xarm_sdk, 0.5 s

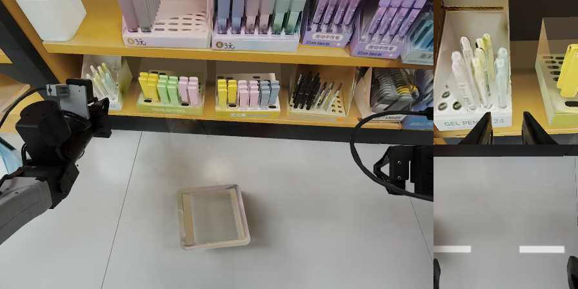R 275 -317 309, 49 2 -87, 2 -100 -1, 98. L 461 288 213, 97 -1 -26, -2 -100 0, 24. Camera 74 -18 678, 53 4 -85, 7 -100 0
right.set_servo_cartesian([275.2, -316.8, 309.0, -179.6, -29.1, 1.2])
right.set_gripper_position(850)
left.set_servo_cartesian([461.3, 288.2, 212.6, -179.3, -75.1, -1.6])
left.set_gripper_position(209)

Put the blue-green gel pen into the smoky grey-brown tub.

left.set_servo_cartesian([467.8, 289.7, 216.3, -179.6, -75.7, -1.1])
